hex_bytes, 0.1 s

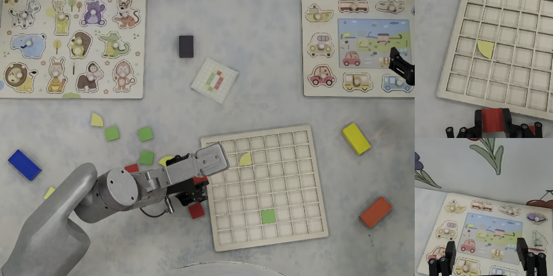R 352 817 304, -20 55 81, 97 1 24, 71. L -17 966 109, 53 82 21, 37 0 -93, 23. Camera 1019, 0 98 19, 100 0 0

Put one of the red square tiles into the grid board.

8008008008008008000009348418D47B6809881BA0
